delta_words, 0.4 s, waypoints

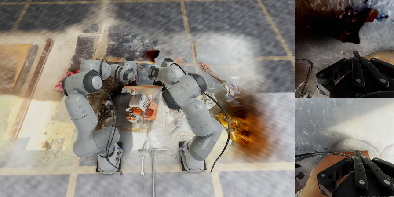R 80 1195 685, -19 96 -21, 87 6 -50, 0. L -139 1205 675, 0 96 -29, 99 4 11, 0. Camera 1232, -1 89 46, 100 1 0

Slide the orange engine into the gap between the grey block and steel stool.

R left 4 near 12 tipnear 1 tipleft 1 L right 5 up 1 near 18 tipnear 1
